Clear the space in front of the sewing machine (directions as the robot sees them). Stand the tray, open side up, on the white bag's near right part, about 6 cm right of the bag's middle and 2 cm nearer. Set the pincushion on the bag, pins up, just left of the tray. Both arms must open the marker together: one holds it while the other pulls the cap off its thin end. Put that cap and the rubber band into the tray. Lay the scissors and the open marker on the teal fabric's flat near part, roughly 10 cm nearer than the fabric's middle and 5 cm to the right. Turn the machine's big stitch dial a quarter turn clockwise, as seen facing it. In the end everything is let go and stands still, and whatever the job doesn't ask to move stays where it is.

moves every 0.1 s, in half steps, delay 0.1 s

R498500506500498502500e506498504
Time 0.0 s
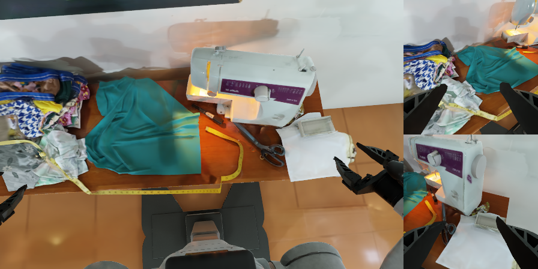C576 R601667281463557573590503544082e594671174 L376667262536558573590499457083e406651160

R492500526499494508500e521494516
R482502551499490516500e540488531
R475508570496488522500e553482546
R470520582490486523500e564472559
R470532588484488523500e569462569
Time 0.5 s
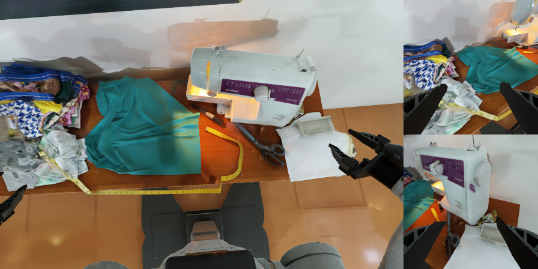C576 R597668293450553569585514550082e603667181 L376667262536558573590499457083e406651160

R474548588474492520500e569450577
R486566583467496516500e566440581
R503578572463502509500e558432580
R524586558460510501500e549428576
R545586543460514493500e537426569
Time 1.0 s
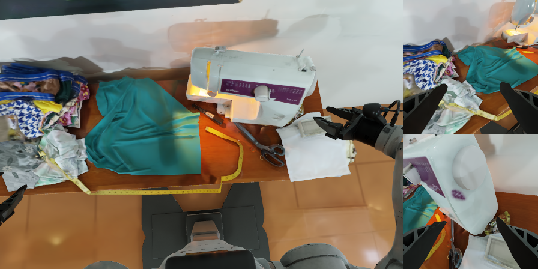C576 R593682314441560554580539546082e619654200 L376667262536558573590499457083e406651160

R560576528465516487500e528430560
R567562517469518486500e519438547
R560542508477514486500e512452535
R542524503487508491500e507472521
R518510501494504498500e502490506
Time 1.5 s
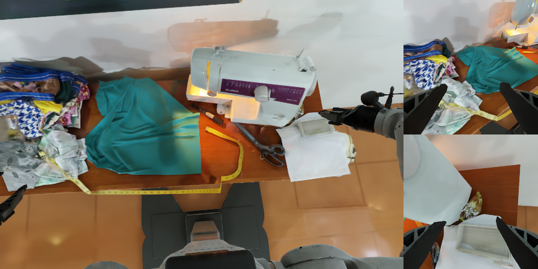C576 R607697320454577543589540524082e625639213 L376667262536558573590499457083e406651160

R504504498
hold
hold
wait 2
R496500502502498498500e500498500
R481502509502492494500e503484510
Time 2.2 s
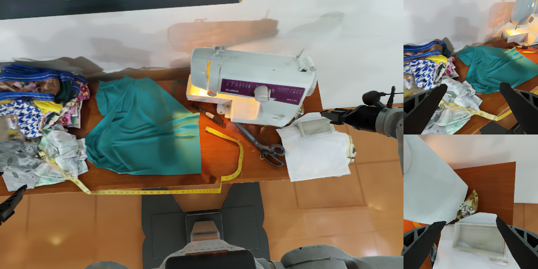C576 R608698320455578542589539523082e625637215 L376667262536558573590499457083e406651160

R463504513503486492500e504462522
R449508514503482488500e506442532
R447518508499480486500e501426538
R454528497497482484500e497414542
R469538488495488482500e489408541
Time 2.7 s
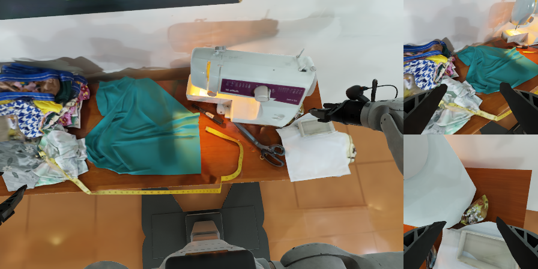C576 R598699323456581539588531535082e626624221 L376667262536558573590499457083e406651160

R500536478495498480500e481394537
R530530472496506478500e474392532
R556526468496512476500e466402528
R579516466498518476500e462410523
R591504466500522476500e461420517
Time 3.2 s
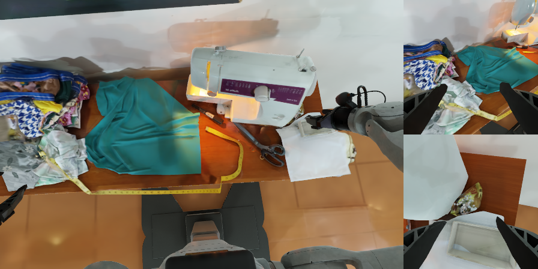C576 R603706319473588538594515531082e620600230 L376667262536558573590499457083e406651160

R591496466500522476500e463434511
R576490473501518482500e472452506
R549492483501512490500e482472503
R521496491500506494500e492488501
R504498498
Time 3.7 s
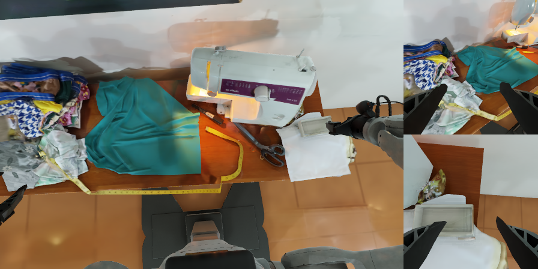C576 R620705313493591542599500516082e613587233 L376667262536558573590499457083e406651160

hold
hold
hold
R500516504e505514508
R497554512500498500500e517544521
R495584514e526570526
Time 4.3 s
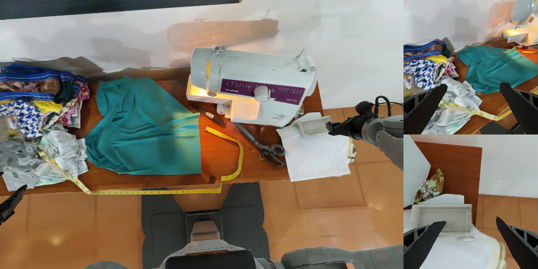C576 R620707314494591542599499516082e613588233 L376667262536558573590499457083e406651160

R499572508e521560520
R500532502e509528509
R500506504
hold
hold
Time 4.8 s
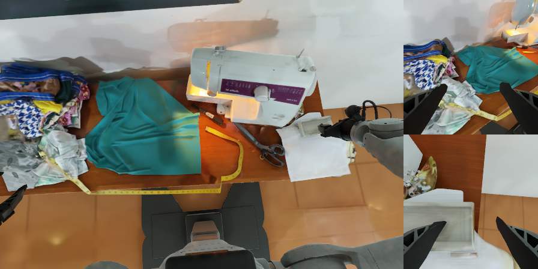C576 R620718315493591542599500517082e617597237 L376667262536558573590499457083e406651160

hold
hold
R500500500500500500460
R500500500500500500460
R500500500500500500460
R500500500500500500460
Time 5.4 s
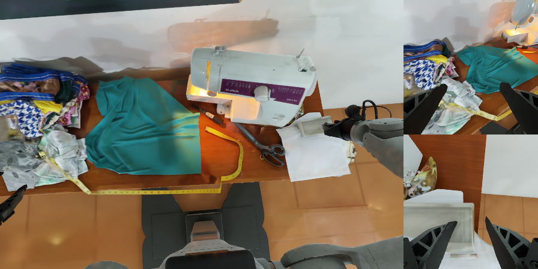C576 R620718315493591542599500517043e617597237 L376667262536558573590499457083e406651160

R500500500500500500464
R500500500500500500480
hold
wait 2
R500488500
R500476500
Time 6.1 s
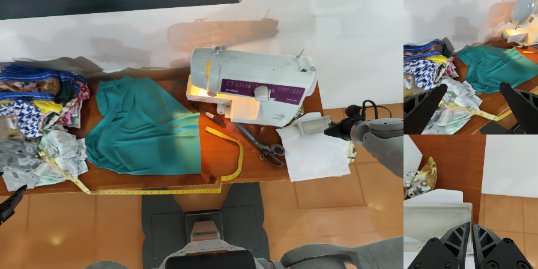C576 R620718315493591542599500517004e616597237 L376667262536558573590499457083e406651160

R500470500
R500470498
R500470498
R500478498
R500490498
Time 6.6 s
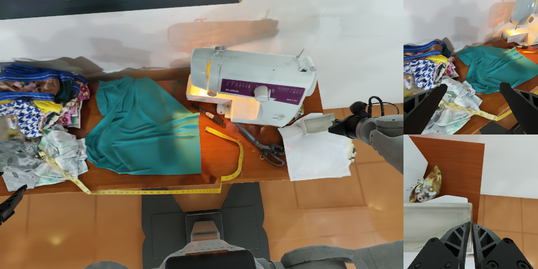C576 R620711316493591542599500517004e615592235 L376667262536558573590499457083e406651160

hold
hold
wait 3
R509500493e500498496
R528502472500502498496e503496484
R550506447500504496496e506492470
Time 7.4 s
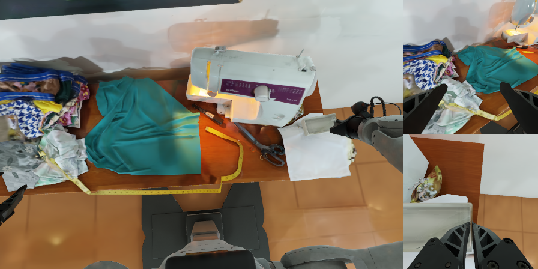C576 R621710314493591542599500517004e615591233 L376667262536558573590499457083e406651160

R557510428500506498496e509492461
R554512422e509494459
R541512429498504500497e509496463
R526510452e506498474
R507504482e503500490
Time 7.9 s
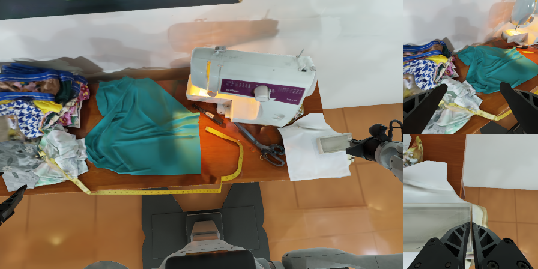C576 R633713297496591541599498513004e616589225 L376667262536558573590499457083e406651160

hold
hold
hold
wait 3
R500504500 L500500500500500500460
R500508500 L500500500500500500460
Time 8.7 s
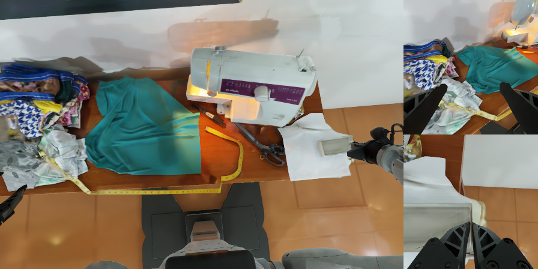C576 R634713296496591541599498513004e617589224 L376667262536558573590499457076e406651160

R500508500 L500500500500500500471
R502506502 L500500500500500500490e497472486
R502506502 Le497466484
R504506502 L500506496
R504506502
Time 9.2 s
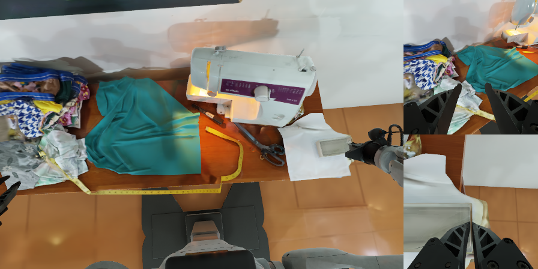C576 R633715295496591541599499513004e617591224 L376667262536558573590499457040e405647158

R504504502
R502504502 Le497474490
R502506502 Le497470490
R502506502 L500504498
R502504502
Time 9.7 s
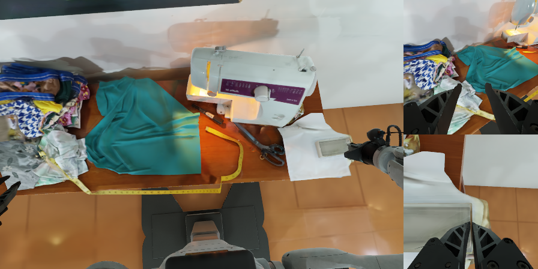C576 R633717295496591541599499513004e618592225 L376667262536558573590499457040e405645157

R504504502
R504506502
R502506502
Le498484494
Le498484496
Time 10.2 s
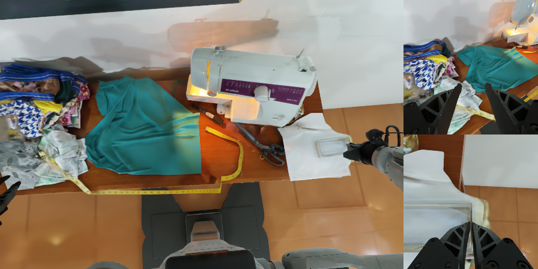C576 R633718296496591541599499513004e619593225 L376667262536558573590499457040e405644157

hold
hold
hold
R502500500500502500528
R502500500500502500528
R500500500500500502520
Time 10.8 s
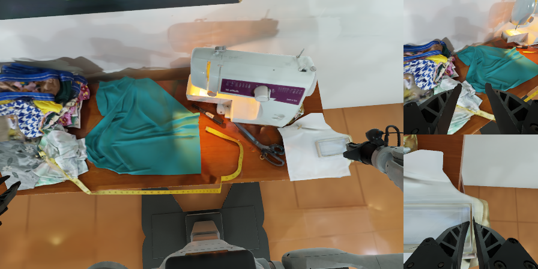C576 R634718296496591541599498513020e619593225 L376667262536558573590499457040e405642156

hold
hold
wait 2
R500488498
R500476498
R502470500
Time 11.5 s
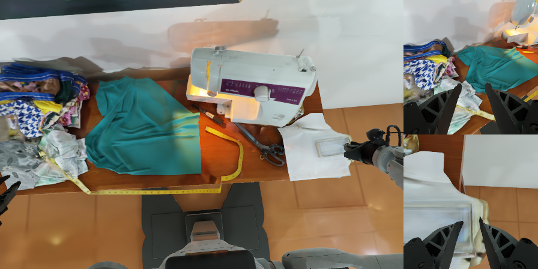C576 R634716296495591541599499513031e618592225 L376667262536558573590499457040e405642156

R500470498
R500470498
R500476500
R500488500
hold
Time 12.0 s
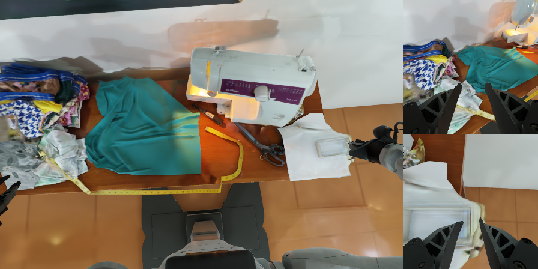C576 R634710296496591541599499513031e616587224 L376667262536558573590499457040e405642156

hold
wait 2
R492498505500496498500e496494506
R465492520501482492500e484484523
R423488541503462488500e469472546
R372494547501446488500e455468569
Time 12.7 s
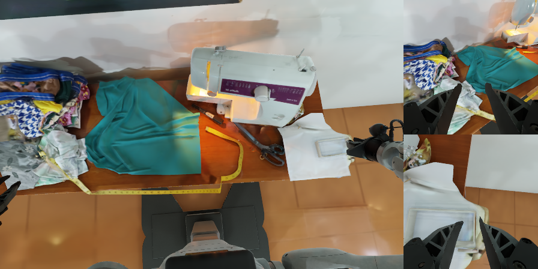C576 R629708299495591541598495522031e613585228 L376667262536558573590499457040e405642156

R327512536497434490500e444474586
R289534513494426496500e435486598
R273550480492426505500e433500599
R281554448487434511500e435512590
R322546437487448511500e447516570
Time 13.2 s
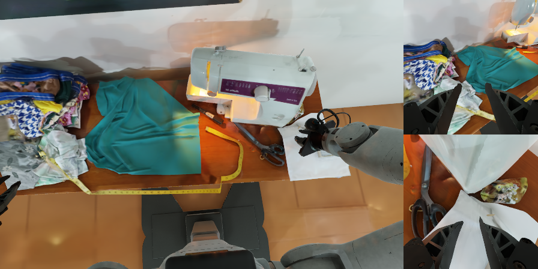C576 R582714302476592531568493573031e599580248 L376667262536558573590499457040e405642156

R385530450491468509500e467514544
R454512477498488504500e487508517
R488502495
R496500502
R498500504
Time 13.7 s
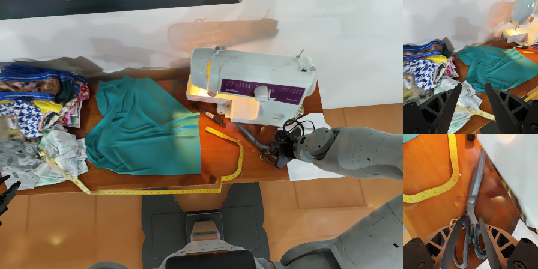C576 R563719294468592521553500585031e592583257 L376667262536558573590499457040e405642156

R498498504
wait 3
R496510504500498500509
R494520504500498500509
R494524504500500500505
R494522502
R494518502
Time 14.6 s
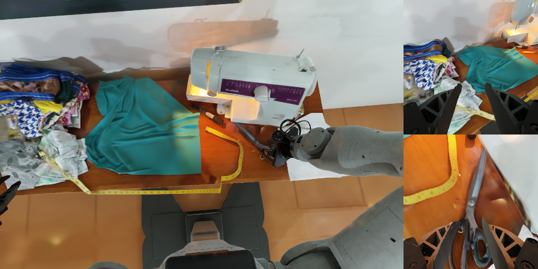C576 R561722295467592521552499585039e592585259 L376667262536558573590499457040e405642156

R496516502
R498514502
R498512502
R496512502
R496512502
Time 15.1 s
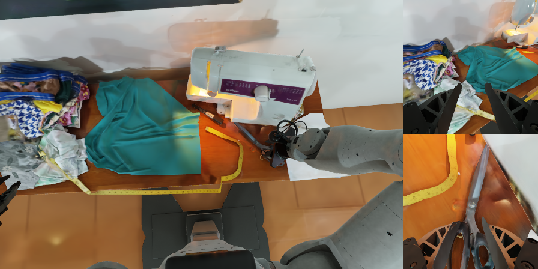C576 R560726296467592521552499585039e592589261 L376667262536558573590499457040e405642156

R498512502
R498510502
R498510502
R498508502
R500508502
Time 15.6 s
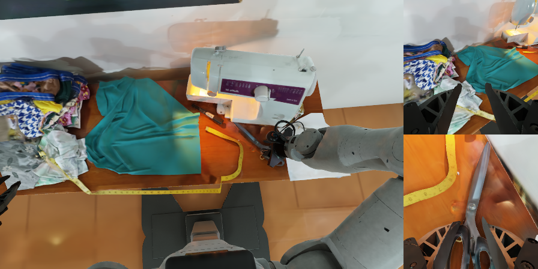C576 R559728296467592521552499585039e592591263 L376667262536558573590499457040e405642156

R500506500
R500506500
R498506500
R500506502
R500506502
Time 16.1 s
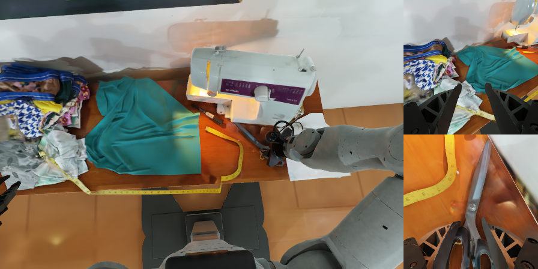C576 R559730296467592521552499585039e591592264 L376667262536558573590499457040e405642156

R500506502
R498506500
R498506500
R500508500
R500508502
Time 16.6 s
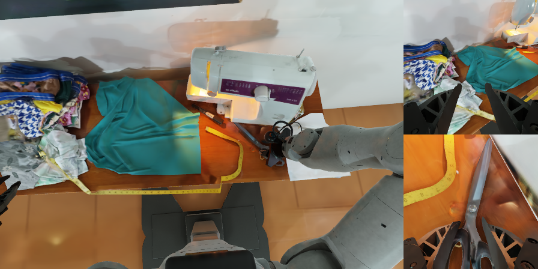C576 R558731297467592521552499585039e591593265 L376667262536558573590499457040e405642156

R500504502
hold
hold
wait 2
R502502498498502500461
R502502498498502500461
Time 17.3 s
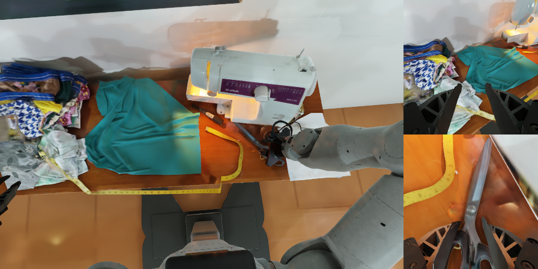C576 R558732297467592521552500585033e591594265 L376667262536558573590499457040e405642156

R502502498500500500475
R502502498500500500475
R500502496500500500475
R497496488
R491490479
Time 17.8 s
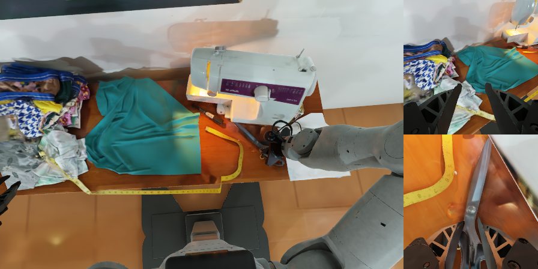C576 R558732297467592521553499585026e591594265 L376667262536558573590499457040e405642156

R490488477
R491484479
R491482479
R491486481
R493482485
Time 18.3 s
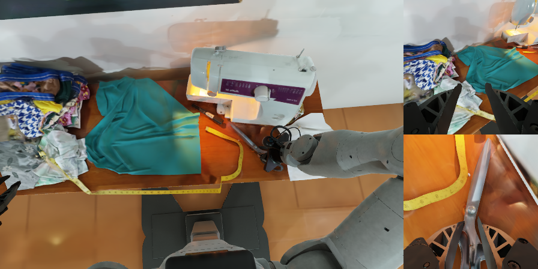C576 R555728292467592521553500585026e591590263 L376667262536558573590499457040e405642156

R495476486
R497476490
R499476492
R499472492
R499474492
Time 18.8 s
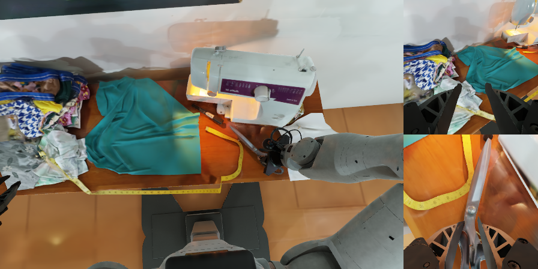C576 R554723289467592521553500585026e591586260 L376667262536558573590499457040e405642156

R500486496
R502496498
hold
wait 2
R495500508500496498490e492498505
R480500527500484494490e473498518
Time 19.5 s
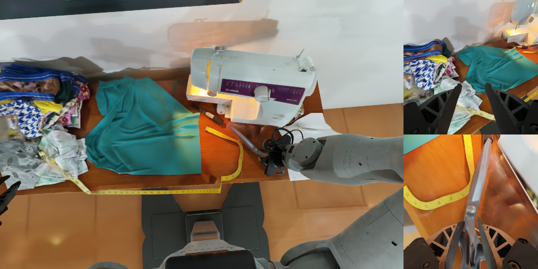C576 R554721288467592521552500585026e589583259 L376667262536558573590499457040e405642156

R450498553505470490490e445500536
R413498568507456488490e420506548
R367502565505446490490e400514555
R322506549504440494490e386526554
R286508519502440498490e380536548
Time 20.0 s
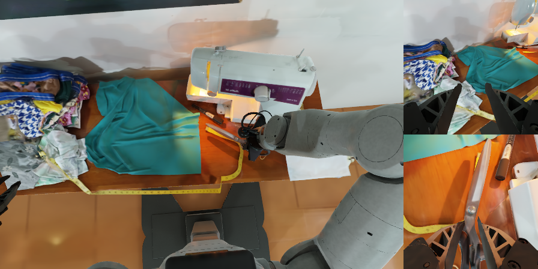C576 R533721301470595512520494598026e572585268 L376667262536558573590499457040e405642156

R265508481498442504490e381544538
R265506447495448510490e388548526
R291502427493458512490e403546515
R337496426493468510490e427538507
R399494451495480508490e458524503
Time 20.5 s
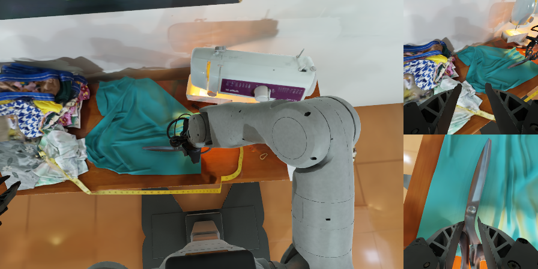C576 R480723291465593494475497597026e545595276 L376667262536558573590499457040e405642156

R457496481498492504490e484510501
R490500499
hold
hold
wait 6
R500504500 L500500500500500500489
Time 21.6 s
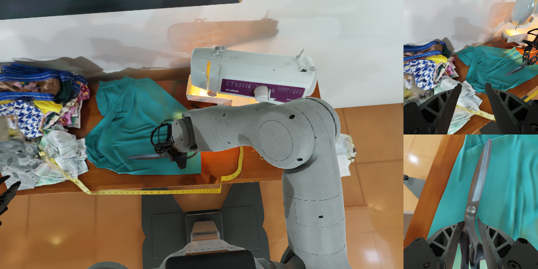C576 R471722287463592490469498595026e540598276 L376667262536558573590499457040e405642156

R500510502 L500500500500500500489
R500514502 L500500500500500500494
R502514502
R502512502
R502510504
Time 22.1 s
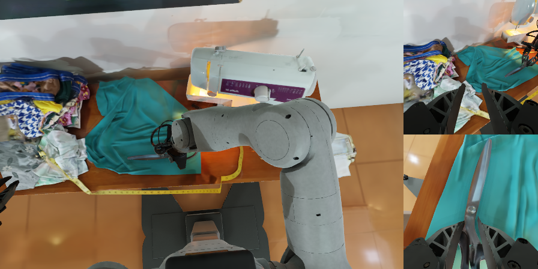C576 R471724286463592490469498595026e540599277 L376667262536558573590499457030e405642156

R502510504
R504510504
R502508502
R502508502e488500497
R502508502e488500497
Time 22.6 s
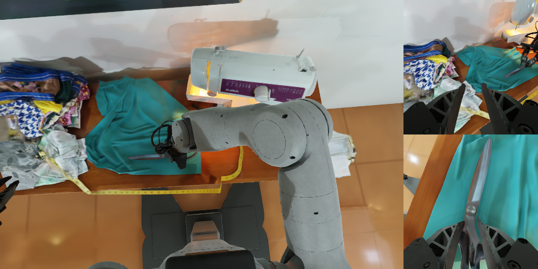C576 R470727287463592490469498595026e539601277 L376667262536558573590499457030e405642156

R504506504
R502506506
R502508502
R504508502
R504506502
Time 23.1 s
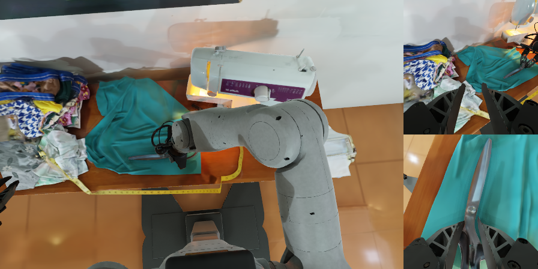C576 R471728287463592490469498595026e538602277 L376667262536558573590499457030e405642156

R502506504
R502508504
R502508502
R502506502
hold
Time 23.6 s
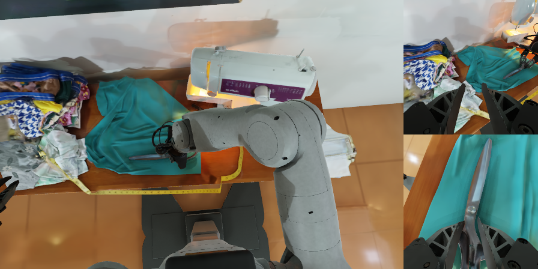C576 R470729287463592490469498595026e537603277 L376667262536558573590499457030e405642156

R504502502
R504500502
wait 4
R500500500500502500514
R500500500500502500509
R500500500500500500507
hold
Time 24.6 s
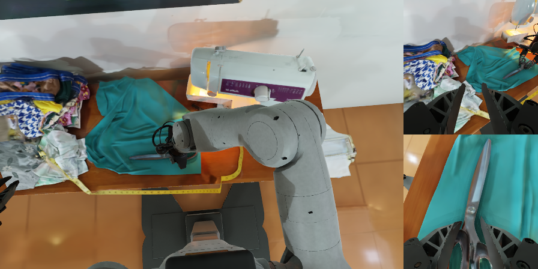C576 R471730287463592490470498595035e537603277 L376667262536558573590499457030e405642156

hold
hold
R500488500
R500476500
R498470500
R498470498
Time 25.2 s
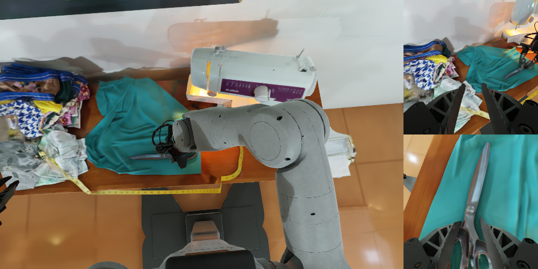C576 R471727288463592491469498595035e538600277 L376667262536558573590499457030e405642156

R498470498
R498470500
R498472500
R498484500
R498496498
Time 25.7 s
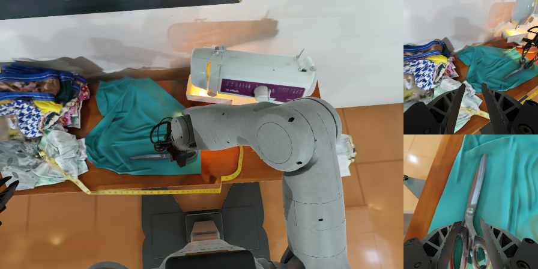C576 R471720288463592491469497595035e540595275 L376667262536558573590499457030e405642156

hold
hold
R512500505500506498500e506496498
R548498524500520494500e518482495
R601494547501540490500e537464491
R652492563501558486500e555450484
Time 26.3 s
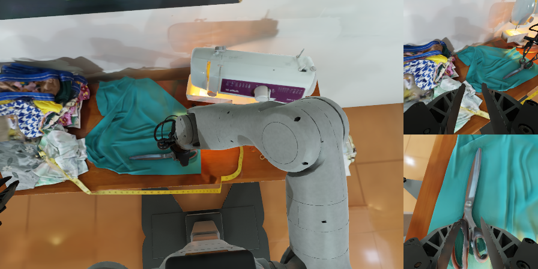C576 R477719291464593494480498598035e543592274 L376667262536558573590499457030e405642156

R688486560499572482500e568442475
R713478543499584480500e577438465
R723474516497592482500e582438454
R716474477493594483500e584444448
R694478446489590487500e580452444
